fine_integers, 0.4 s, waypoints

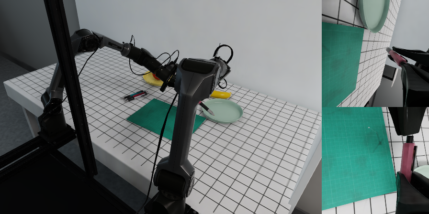R 420 -104 121, 22 51 -83, 98 -9 20, 13. L 415 -38 149, 18 -89 -42, 22 -39 90, 0. Camera -351 -530 668, 64 51 -56, 63 -78 1
42017,-10361,12136,-20223,-19492,-7839,1309,41510,-3758,14869,19809,3348,374,0

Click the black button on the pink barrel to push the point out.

41850,-9975,12337,-19940,-19702,-7787,0,41619,-4140,14267,19894,3437,409,0
